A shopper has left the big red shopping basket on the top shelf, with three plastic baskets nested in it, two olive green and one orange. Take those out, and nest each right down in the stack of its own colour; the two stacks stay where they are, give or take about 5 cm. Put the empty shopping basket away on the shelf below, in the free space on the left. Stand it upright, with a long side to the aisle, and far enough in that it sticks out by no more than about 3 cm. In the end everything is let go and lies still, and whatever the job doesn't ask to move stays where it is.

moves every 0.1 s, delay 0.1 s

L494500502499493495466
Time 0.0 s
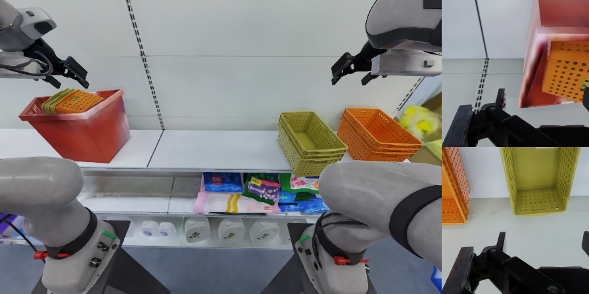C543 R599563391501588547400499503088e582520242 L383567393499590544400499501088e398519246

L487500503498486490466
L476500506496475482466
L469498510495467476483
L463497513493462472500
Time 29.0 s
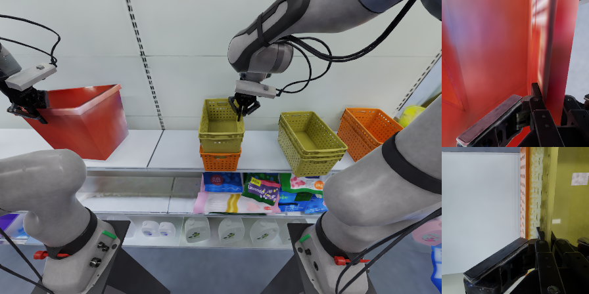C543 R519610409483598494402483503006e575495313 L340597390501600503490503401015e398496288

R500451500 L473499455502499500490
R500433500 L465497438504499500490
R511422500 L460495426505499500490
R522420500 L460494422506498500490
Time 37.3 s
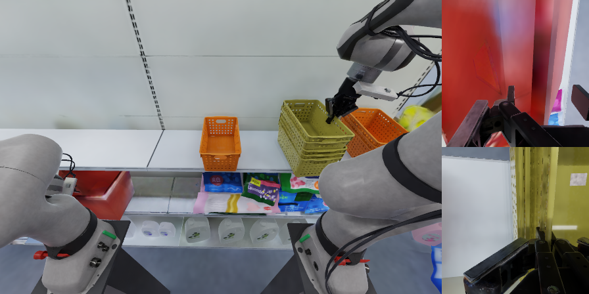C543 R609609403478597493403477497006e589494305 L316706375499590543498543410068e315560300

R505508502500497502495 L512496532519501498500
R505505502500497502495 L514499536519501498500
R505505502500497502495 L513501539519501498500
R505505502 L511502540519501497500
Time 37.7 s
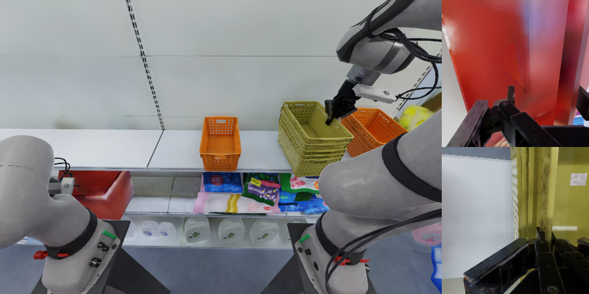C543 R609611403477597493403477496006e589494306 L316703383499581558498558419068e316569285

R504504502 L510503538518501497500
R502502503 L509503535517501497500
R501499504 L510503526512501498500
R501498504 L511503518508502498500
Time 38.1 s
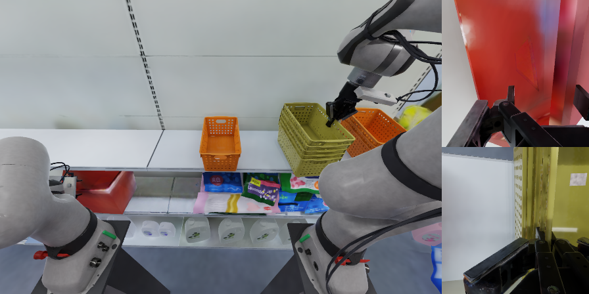C543 R610613403476597493403476494006e589494307 L315702391499571570499570429068e319582276

R500497503 L512495504504502498500
R500498501 L513487492503503498500
L513476479502503498500
R499499498 L516467467502504498500
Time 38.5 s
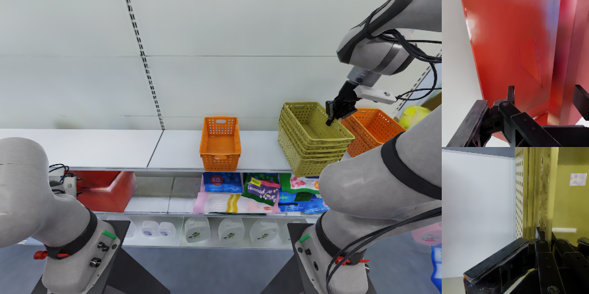C543 R611612404476597493403476494006e589494308 L314701392497568573500573432068e322585272

R499499498 L519460458501505497500
R499499498 L521457453500505497500
R499499498 L523456453499505497500
L524458454498505497500
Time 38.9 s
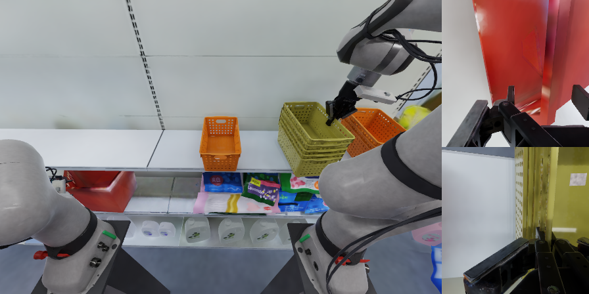C543 R611612404476597493403476494006e589494308 L312692382496566575500575434068e327578261

L526470468498506497500
L526482481498506497500
L525492493499505497500
L523497501499505497500
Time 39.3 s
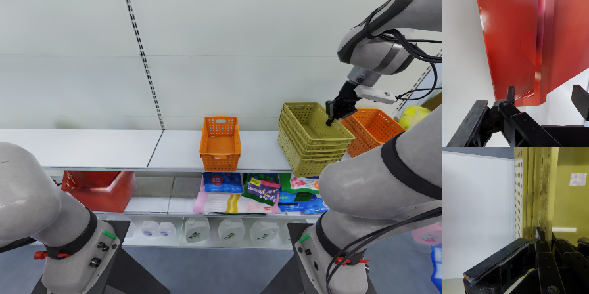C543 R610612404476597492403476494006e589494308 L312683372496567574499574433068e334566252

L521499504500504497500
L520500503500504497500
L516501501499503497500
L512502499499502497500
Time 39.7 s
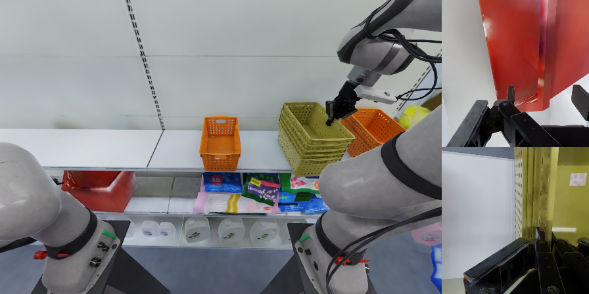C543 R610612404476597492403476494006e589494308 L316682373499566575498575434068e334565252

L507503497
L503502496
L500501497
L499500498
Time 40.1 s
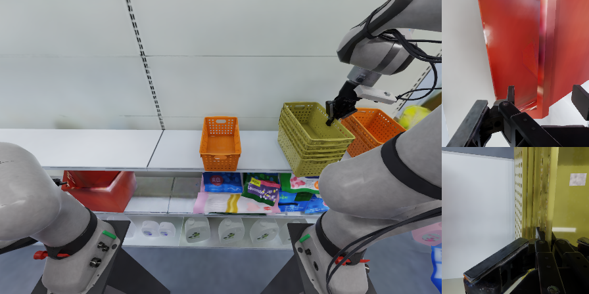C543 R610612404476597492403476494006e589494308 L318683373501567575499575433068e334565253

hold
hold
hold
hold
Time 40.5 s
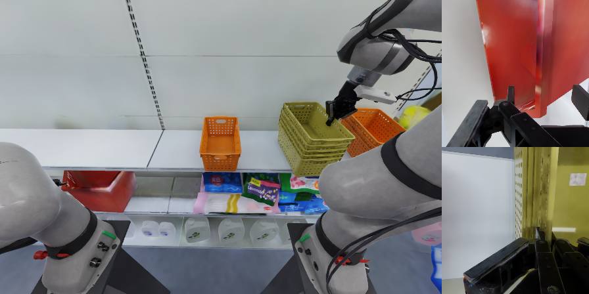C543 R610612404476597492403476494006e589494308 L318683373501567574499574433068e333564253

hold
R500499499500500499529
R500499499500500499529
R500498499500500499529
R500499499500500500516
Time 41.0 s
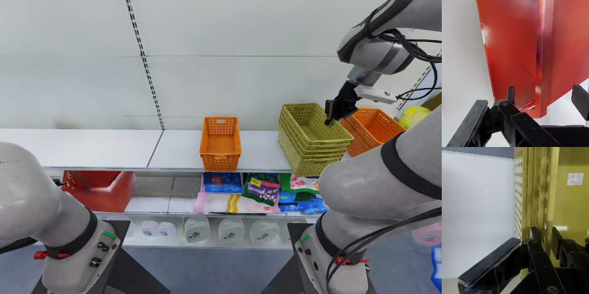C543 R611612404476597493403476494025e589494308 L318683373501567574499574433068e333564253

R504486499
R507473500
R507454502
R507441502500501498500
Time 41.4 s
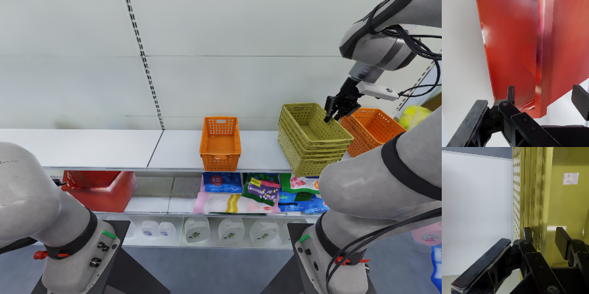C543 R611607405475597492404474493034e589494306 L318683373501567574499574433068e333564253

R484442500500502497500
R462449497500502496500
R438464495499502495500
R423476494499502494500
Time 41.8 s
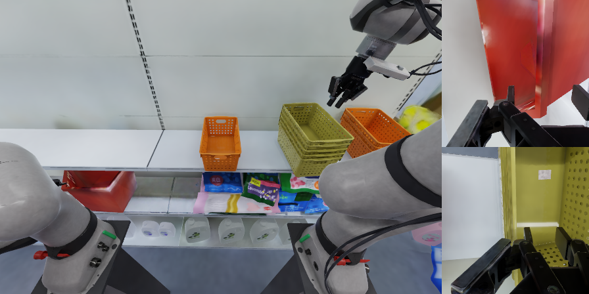C543 R604590405474596494404473495034e588494299 L318683373501567574499574433068e333564253

R418491493499502494500
R416502491500502495500
R416512490500503496500
R416516492501503497500
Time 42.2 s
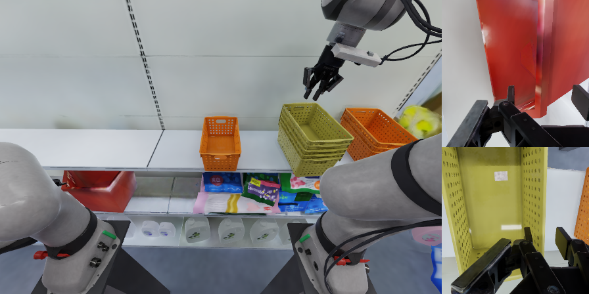C543 R579583404478597492403478497034e586494292 L318683373501567574499574433068e333564253

R417519494502504497500
R417519495502504498500
R416519495502504498500
R416519496502504498500
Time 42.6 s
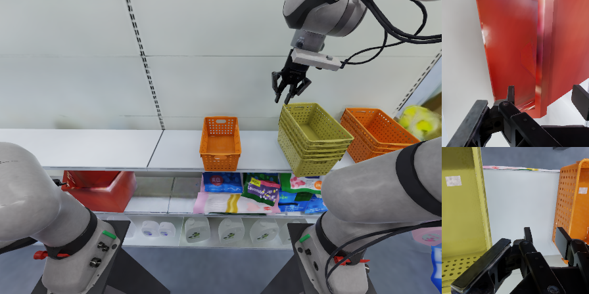C543 R552586402481598492402481499034e583494291 L318683373501567574499574433068e333564253

R422519499501504498500
R428520502501503499500
R452519506
R473515510
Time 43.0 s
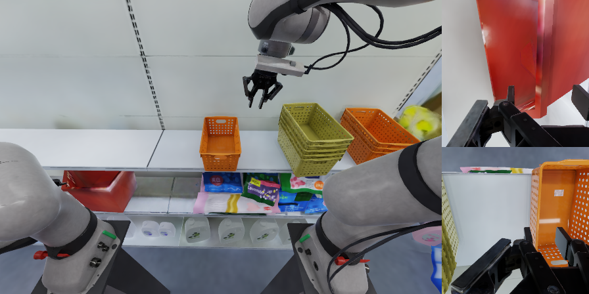C543 R529588398483598495401483501034e581494291 L318683373502567574499574433068e333564253

R489511512
R495509513
R496508512
R496508511
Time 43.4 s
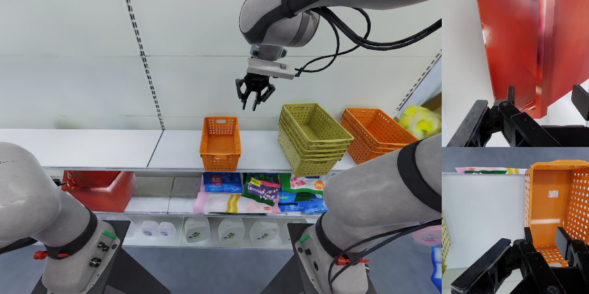C543 R525589398483598495401484501034e580494294 L318683373501567574499574433068e334564253

R497508510
R499506507
R499503505
R500500502
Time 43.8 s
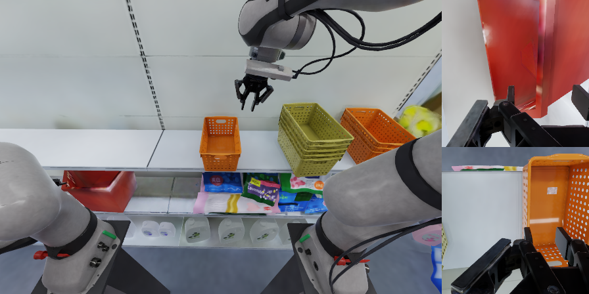C543 R524591400482598494402482503034e580494296 L318683373501567574499574433068e334564253

hold
R500498497
R500499497
R501499497
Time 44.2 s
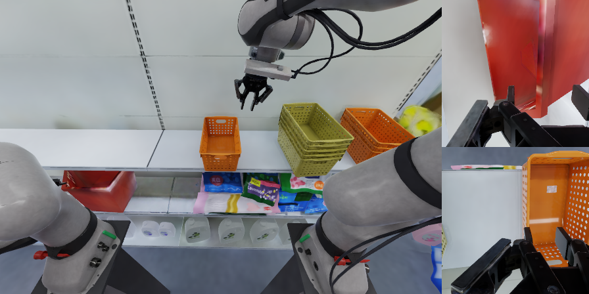C543 R524592401482598494402482503034e579494298 L318683373501567574499574433068e334564253

R502499497
R502499497
R502499497
R502499497
R502499497
R500513501
R498527505
R495552511
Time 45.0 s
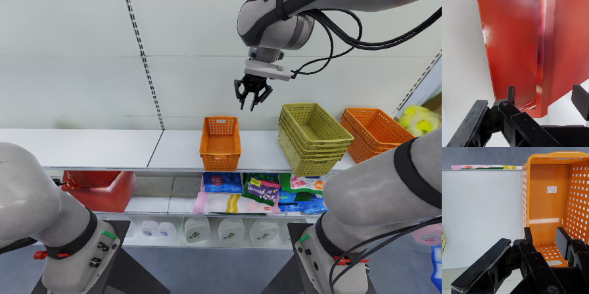C543 R524592401482598495402482503034e579494298 L318683373501567574499574433068e334564253

R491574518
R489585520
R488587521
R489574517
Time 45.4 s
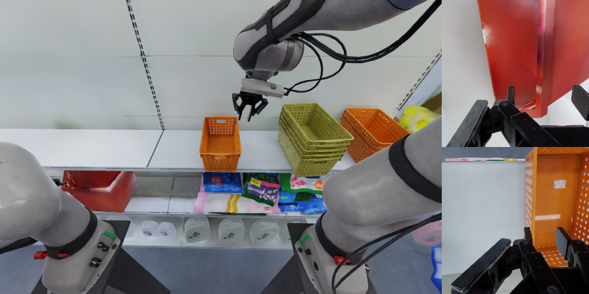C543 R523609405483598497402483503034e577494306 L318683373501567574499574433068e334564253

R489560513
R490548509
R490540506
R491528504
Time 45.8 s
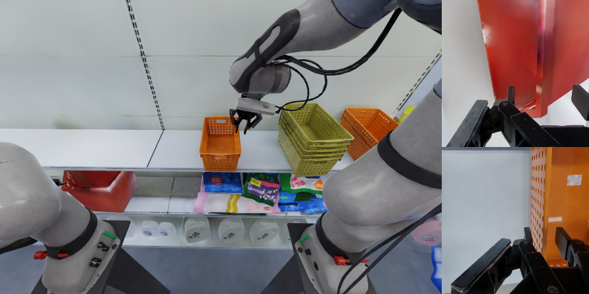C543 R521626408482598495402482504034e574496320 L318683373501567574499574433068e334564253

R492519503
R494512502
R495508503
R495507503
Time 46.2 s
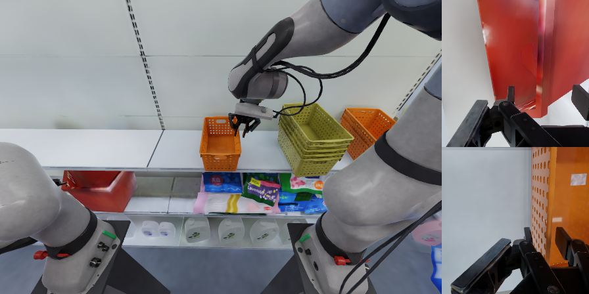C543 R520630408482598495402482504034e573497324 L318683373501567574499574433068e334564253

R495507503
R495507502
R495507502
R496505502
R498503502
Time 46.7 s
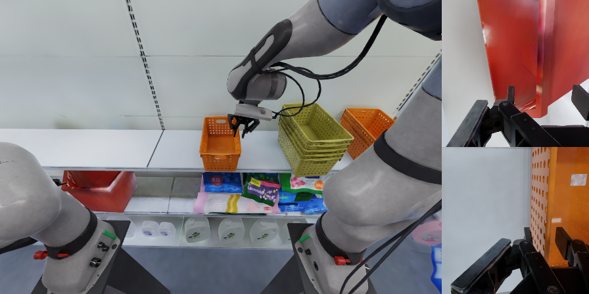C543 R519631408482598495402482503034e572498325 L318683373501567574499574433068e334564253

hold
R502499501
R503498500
R503498500
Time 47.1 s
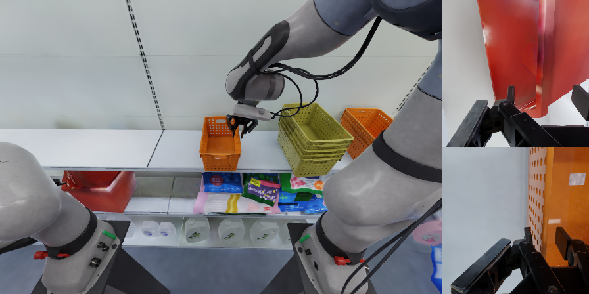C543 R518632409482598494402482503034e572498327 L318683373501567574499574433068e334564253

R503498499
R503498499
R502498499
R502498499
R501498498
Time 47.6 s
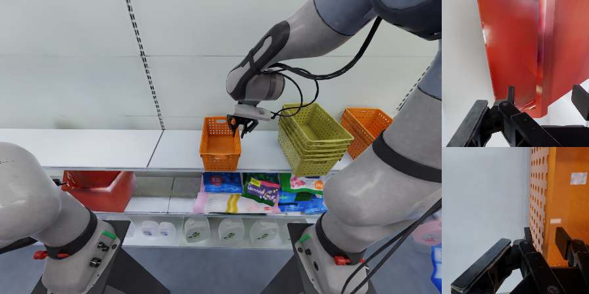C543 R519632409482598495402482502034e572498327 L318683373501567574499574433068e334564253

R501498498
R501498498500501499466
R501497498500501499466
R501497498500501499467
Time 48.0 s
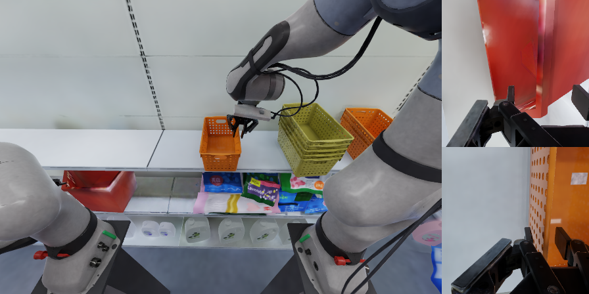C543 R519632409482598495402483502025e572498327 L318683373501567574499574433068e334564253

R501497498500501500484
R501498498
R502499497
R502499497
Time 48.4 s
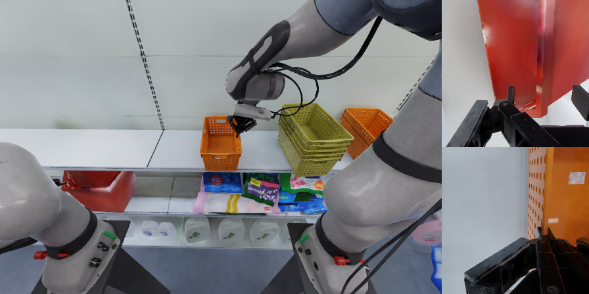C543 R518632409483598495402483502004e572498326 L318683373501567574499574433068e334564253

R502499497
R504486498
R507472499
R518452500
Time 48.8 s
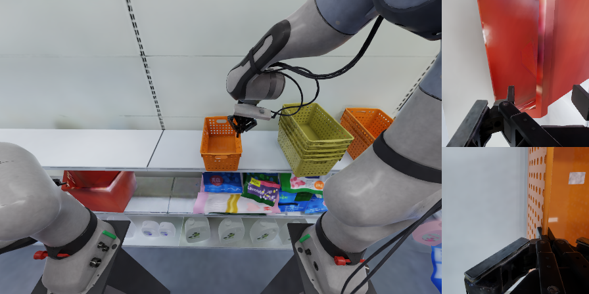C543 R519631409483598494401483502004e572498325 L318683373501567574499574433068e334564253

R528435502500501500497
R539425503
R547421504
R551422504
